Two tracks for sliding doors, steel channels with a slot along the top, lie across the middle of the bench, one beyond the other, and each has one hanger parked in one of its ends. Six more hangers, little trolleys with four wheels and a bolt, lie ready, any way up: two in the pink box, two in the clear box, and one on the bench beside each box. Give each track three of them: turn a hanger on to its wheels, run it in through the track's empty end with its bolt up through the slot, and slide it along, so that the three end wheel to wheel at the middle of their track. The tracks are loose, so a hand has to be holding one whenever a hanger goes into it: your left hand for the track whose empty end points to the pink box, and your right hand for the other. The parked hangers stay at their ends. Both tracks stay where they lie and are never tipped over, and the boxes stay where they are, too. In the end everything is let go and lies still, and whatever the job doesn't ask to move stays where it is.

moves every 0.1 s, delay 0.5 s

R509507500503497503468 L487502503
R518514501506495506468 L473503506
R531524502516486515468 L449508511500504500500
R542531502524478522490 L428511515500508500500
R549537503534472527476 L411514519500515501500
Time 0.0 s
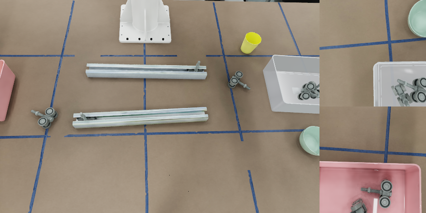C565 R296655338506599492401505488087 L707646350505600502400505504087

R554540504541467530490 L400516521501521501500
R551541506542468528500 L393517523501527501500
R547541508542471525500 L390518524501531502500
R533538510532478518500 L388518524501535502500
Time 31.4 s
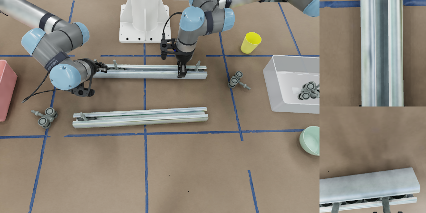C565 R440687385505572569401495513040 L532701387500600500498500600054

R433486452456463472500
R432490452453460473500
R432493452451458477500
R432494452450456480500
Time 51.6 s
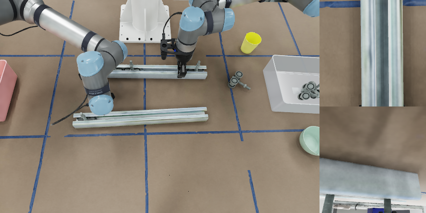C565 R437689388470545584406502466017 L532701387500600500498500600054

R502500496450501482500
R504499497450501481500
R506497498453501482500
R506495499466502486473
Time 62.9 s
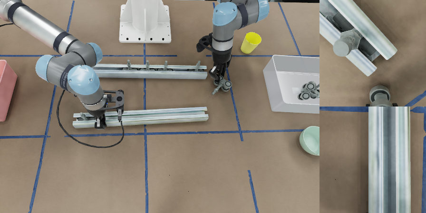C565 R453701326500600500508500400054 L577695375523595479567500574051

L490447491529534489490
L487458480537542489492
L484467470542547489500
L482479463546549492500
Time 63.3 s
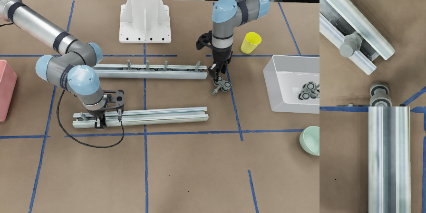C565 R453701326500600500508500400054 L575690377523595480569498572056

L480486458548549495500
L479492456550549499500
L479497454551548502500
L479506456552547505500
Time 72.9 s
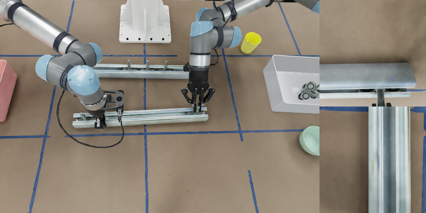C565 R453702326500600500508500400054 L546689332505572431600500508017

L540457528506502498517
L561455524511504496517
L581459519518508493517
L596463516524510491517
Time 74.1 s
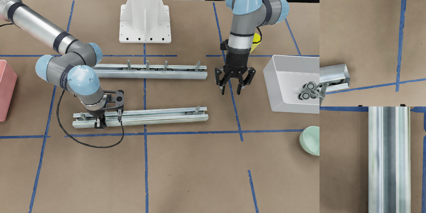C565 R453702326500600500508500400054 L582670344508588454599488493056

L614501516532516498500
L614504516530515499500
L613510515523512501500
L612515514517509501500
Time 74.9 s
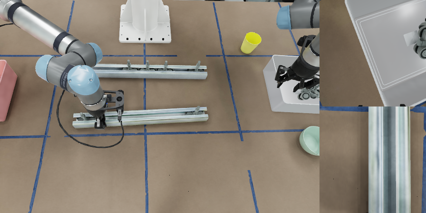C565 R453702326500600500508500400054 L637669350512599503591490459056

L531525506
L518518504
L509510502
L504505501
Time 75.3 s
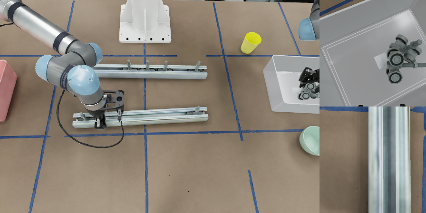C565 R453702326500600500508500400054 L661674353512599512589495455056

L501503501
hold
hold
hold
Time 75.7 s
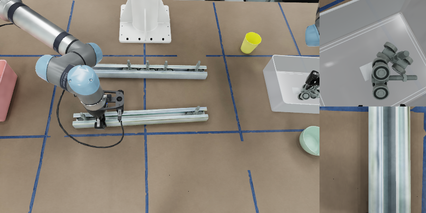C565 R453702326500600500508500400054 L669680354511599512589495455056

hold
hold
hold
L502510501
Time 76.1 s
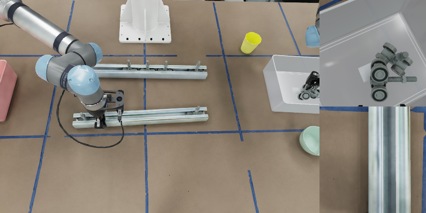C565 R453702326500600500508500400054 L669680354511599512589495455056

L503520502
L504529503
L505535504
L505534504
L505532503
L505529503
L504527503
L503519502500501500485
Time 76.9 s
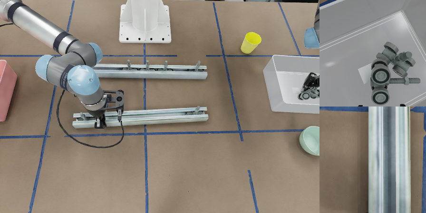C565 R453702326500600500508500400054 L670685355511599512589496455056

L501512500500501500485
L501506500500500500460
L500502499500500500460
L500500499500500500460
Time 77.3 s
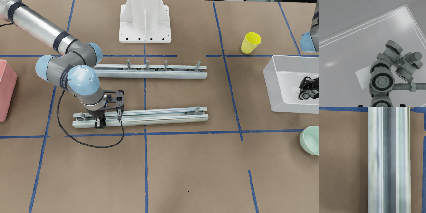C565 R453702326500600500508500400054 L671693356511599512589496455056

L500500499500500500460
L500500499500500500465
L500500499500500500465
L500500499500500500465
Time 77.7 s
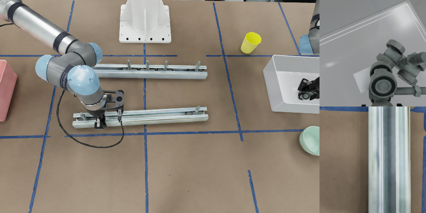C565 R453702326500600500508500400054 L671696356511599512589496454041

hold
L500487500
L500474500
L492451498500505502490
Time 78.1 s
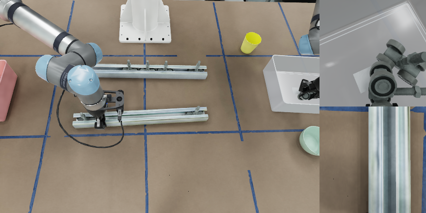C565 R453702326500600500508500400054 L671696356511599512589496454035

L484433497500510504490
L467422494501522509490
L453416492501532513490
L436422490501540517490
L423429487500546519490
L410446485499550520490
L402460484497552521490
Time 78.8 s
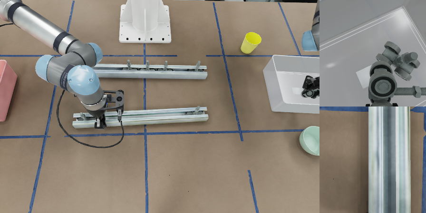C565 R453702326500600500508500400054 L669684356510599512586498450035

L396479483495553521490
L392495483494553521490
L395517483492553521490
L400535484491553521490
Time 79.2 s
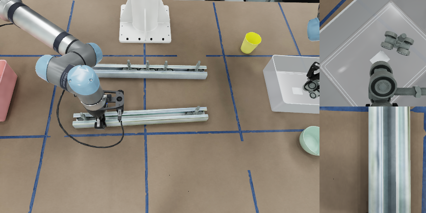C565 R453702326500600500508500400054 L653667353500599512564509424035

L413556487490550520490
L424570489489548519490
L441575492491538515490
L455576495493529512490
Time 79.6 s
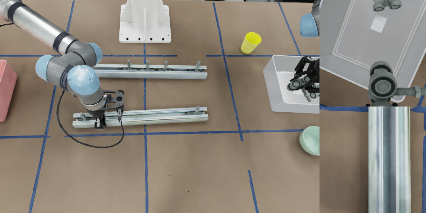C565 R453702326500600500508500400054 L629662349487599511524514404035

L470564497495518508490
L481553499497511505490
L489540500498505503490
L494530500
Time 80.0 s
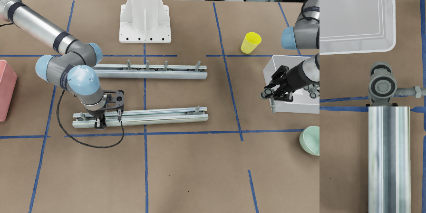C565 R453702326500600500508500400054 L608676345476596510481506402035

L497520500499501500521
L499512500500501500521
L499507500500500500521
L499503500500500500521
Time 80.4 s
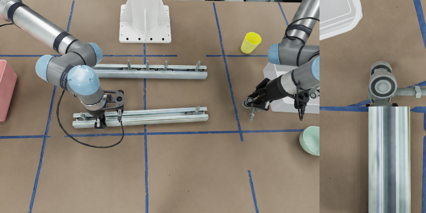C565 R453702326500600500508500400054 L601691345471595511467501406035

L503488498500500500520
L507475497
L509461493504494497483
L510450488509488494483
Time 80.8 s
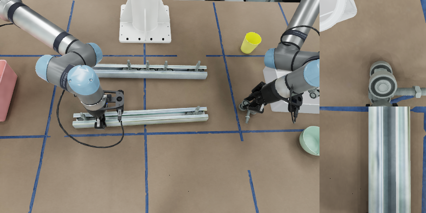C565 R453702326500600500508500400054 L601696345471595511466500406035

L506449484517476486483
L502450481524466480490
L498457475527458473493
L495463471529453469500
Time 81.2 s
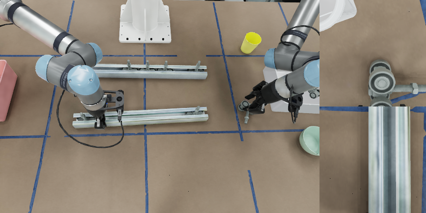C565 R453702326500600500508500400054 L601693344471595511466501406056

L493472467528451464500
L492480464527450461500
L491490462525450458500
L491497461523450455500
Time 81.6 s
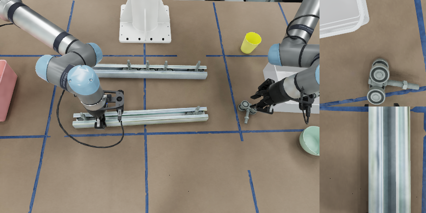C565 R453702326500600500508500400054 L603682340480596520487518402039

L491507464521452453500
L491515468519453450500
L492525476516458451500
L494533482513462451500
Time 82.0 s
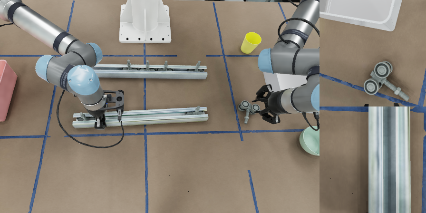C565 R453702326500600500508500400054 L601677331497592538535537414039

L498534494509472462500
L501534503506480472500
L502524506503488483500
L502516506502494491500
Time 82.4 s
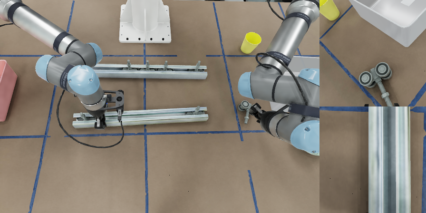C565 R453702326500600500508500400054 L600680322513582555577526442039

L501509504501497495500
L500504502
L500502501
hold
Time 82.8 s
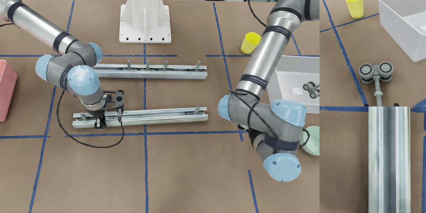C565 R453702326500600500508500400054 L599688321523572565593504463039

hold
hold
hold
hold
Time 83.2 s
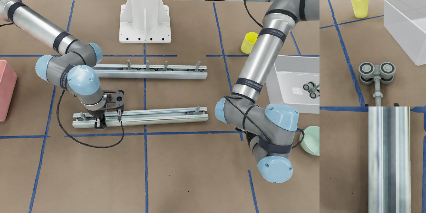C565 R453702326500600500508500400054 L600690322524571567594500466039

L502507507
L504514515
L506520521
L508524526
L509524525
L508523524
L508521521
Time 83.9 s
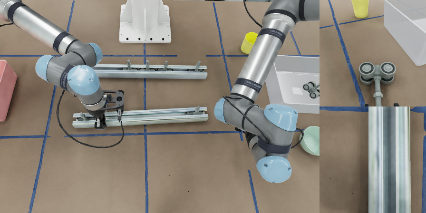C565 R453702326500600500508500400054 L599691322525571566594500466039

L507519520
L506514514500500500484
L504508509500500500484
L503504505500500500461
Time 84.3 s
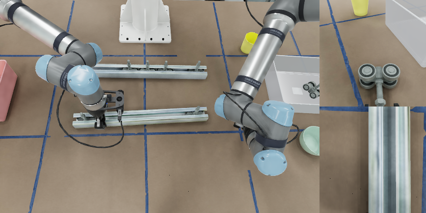C565 R453702326500600500508500400054 L601696328525571566594500466039

L502502503500500500461
L501501502500500500471
L501501501500500500477
L501501501500500500483
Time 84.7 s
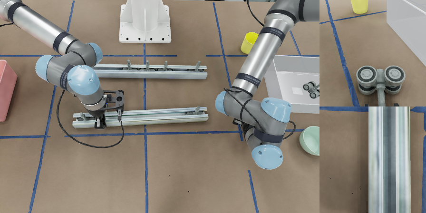C565 R453702326500600500508500400054 L602700332525571566594500466039

L501501501500500500483
L501501501500500500483
hold
L501487501
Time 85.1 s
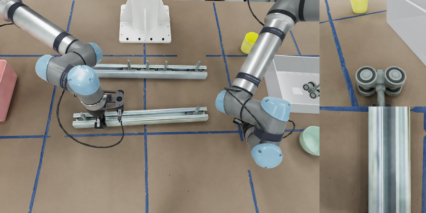C565 R453702326500600500508500400054 L603701333525571566594500465017

L501473500498499500490
L500458500485498500490
L500445497472496500490
L498439496456493500490
L495436497445491501490
L482442499437488504490
L470447502432487506490
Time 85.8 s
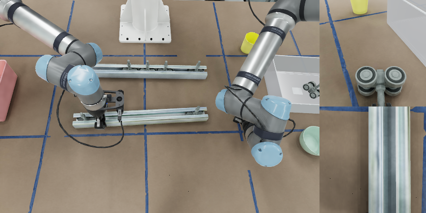C565 R453702326500600500508500400054 L602698333525571566594499465017

L455460505430486509490
L444471507430486512490
L439482507431486515490
L437490507432487518490
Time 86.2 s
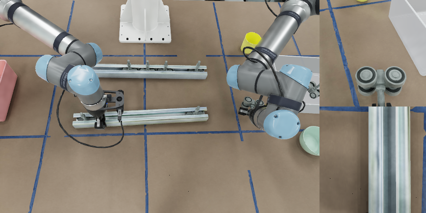C565 R453702326500600500508500400054 L602685332523590537595487472017

L445505505439489518490
L453518504446491518490
L461526502461493514490
L469531501474496510490
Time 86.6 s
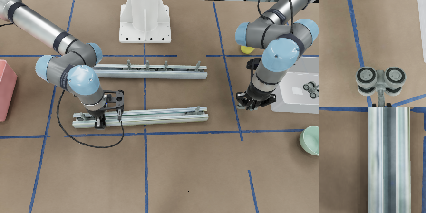C565 R453702326500600500508500400054 L593678333517597483598481491017

L479525501485497506490
L487517500492499503490
L492510499496499502490
L496505499
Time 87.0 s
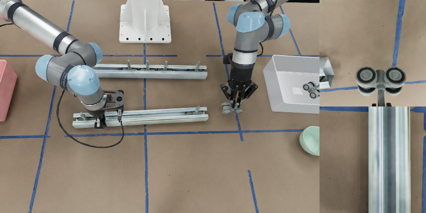C565 R453702326500600500508500400054 L580681334508579439600495506017

L498502499
L499501498
L499500498
hold
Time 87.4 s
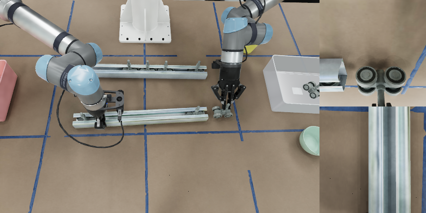C565 R453702326500600500508500400054 L575686335505571430600501508017

hold
hold
hold
hold
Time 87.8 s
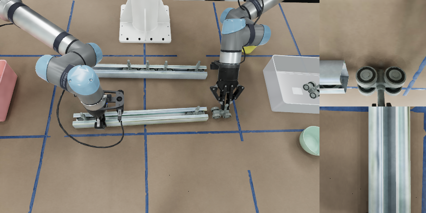C565 R453702326500600500508500400054 L574687334505571430600501508017

hold
L495503499
L488506499501501501490
L481507498
L476507499
L472506499
L470504499
L465503499
L460502498
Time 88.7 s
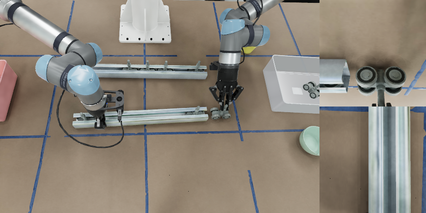C565 R453702326500600500508500400054 L573687334505571430600502508017

L455501498
L451501498
L450501498
L451501498
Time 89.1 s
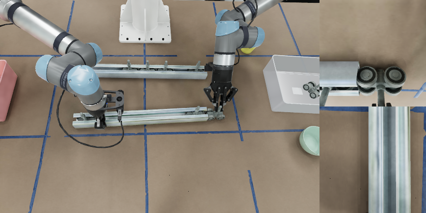C565 R453702326500600500508500400054 L566688333504571430600502508017

L463501499
L474501499
L485501500
L492501501
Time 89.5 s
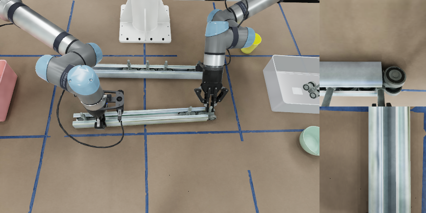C565 R453702326500600500508500400054 L556689332504571430600502508017

L496501501
L497502502
L498502501
L499501501
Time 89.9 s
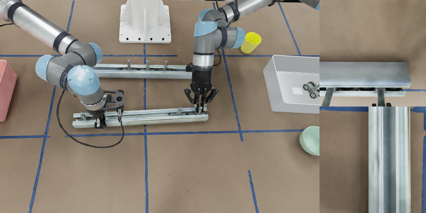C565 R453702326500600500508500400054 L548689332504571430600502508017

hold
hold
hold
L500500501501500500522
